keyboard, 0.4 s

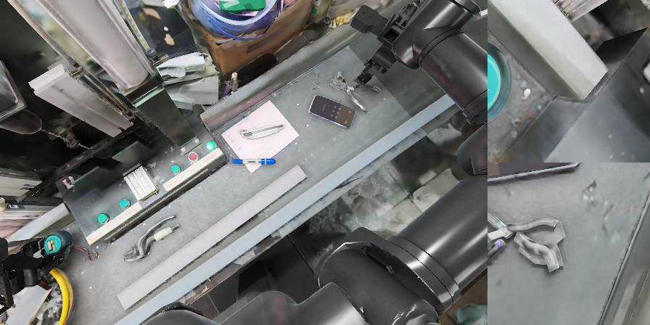R 376 662 420, -8 100 5, 56 0 83, 60. L -524 691 -94, 10 86 49, 98 0 -21, 63. Camera 758, 0 98 20, 100 0 0

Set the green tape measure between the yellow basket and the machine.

L> f27 z13
